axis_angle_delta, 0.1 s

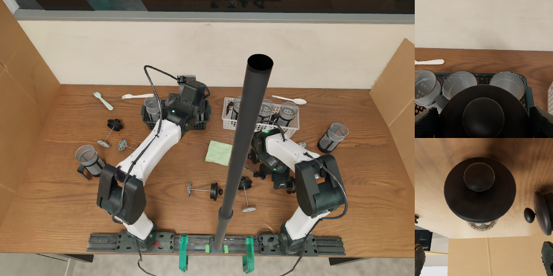R 226 -275 105, -10 -65 -76, 99 -16 0, 91. L 446 120 285, 85 12 -52, 10 -99 -6, 71. Camera -153 43 979, 53 0 -85, 2 -100 1

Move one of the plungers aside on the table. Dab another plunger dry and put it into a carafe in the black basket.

right position: 0.0 0.0 0.0; rotation: 0.81 0.09 -0.57 0.1; gripper: 9.2
left position: 0.1 0.8 0.1; rotation: 0.16 -0.16 0.97 1.0; gripper: 3.0
